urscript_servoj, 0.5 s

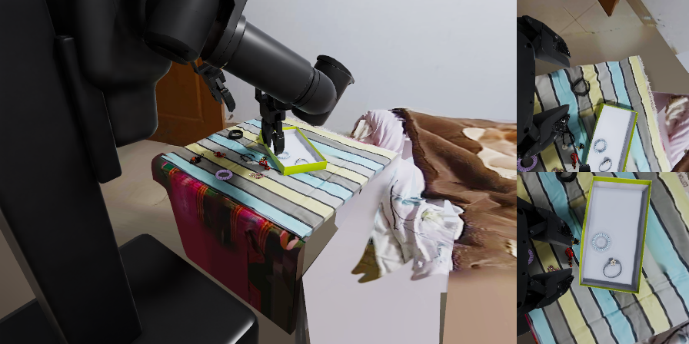R joints -57 -29 75 -90 -144 4 -82, 443 -65 68, 6 0 -100, -47 -88 -3, 48. L joints -59 46 -60 -90 106 65 44, 505 200 119, 33 -12 -94, -34 -94 0, 78. Camera -368 -674 622, 65 54 -54, 64 -77 0
servoj([-0.9985, -0.5097, 1.3171, -1.5670, -2.5169, 0.0627, -1.4264]) # right
rq_move(106) # right
servoj([-1.0310, 0.8051, -1.0422, -1.5717, 1.8581, 1.1388, 0.7656]) # left
rq_move(14) # left

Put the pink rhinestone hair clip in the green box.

servoj([-0.9692, -0.5906, 1.3859, -1.7865, -2.5394, -0.1630, -1.4527]) # right
rq_move(109) # right
rq_move(16) # left
